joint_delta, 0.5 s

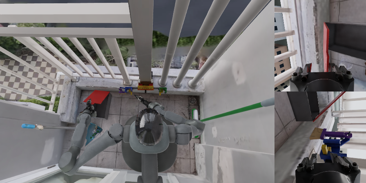R joints -47 56 -37 107 -67 -12 -10, 367 141 290, 54 77 -33, 16 29 94, 36. L joints 166 -41 -100 -124 20 7 16, 281 560 386, 66 19 -73, -75 6 -66, 45. Camera -11 6 1834, 26 7 -96, 4 -100 -7

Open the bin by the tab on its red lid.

R500500500500500500500498 L377620417526473544731499
